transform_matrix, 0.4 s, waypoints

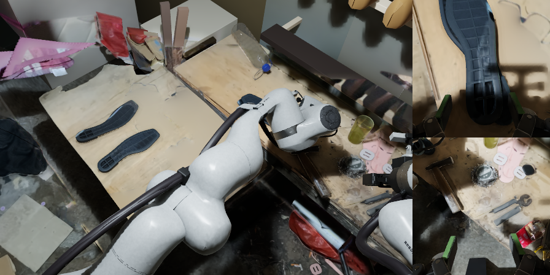R 420 -391 296, 34 0 -94, 0 -100 0, 74. L 690 -159 86, 40 22 -89, 53 -85 3, 77. Camera -4 43 1206, 49 5 -87, 10 -99 0
right matrix: 0.939 0.004 0.343 0.420 0.004 -1.000 0.003 -0.391 0.343 -0.001 -0.939 0.296; gripper: 0.074
left matrix: 0.746 0.532 0.400 0.690 0.485 -0.846 0.221 -0.159 0.456 0.029 -0.890 0.086; gripper: 0.077

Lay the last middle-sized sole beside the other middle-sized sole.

right matrix: 0.940 0.004 0.342 0.420 0.004 -1.000 0.001 -0.391 0.342 0.000 -0.940 0.296
left matrix: 0.747 0.524 0.408 0.698 0.489 -0.850 0.197 -0.161 0.451 0.052 -0.891 0.077
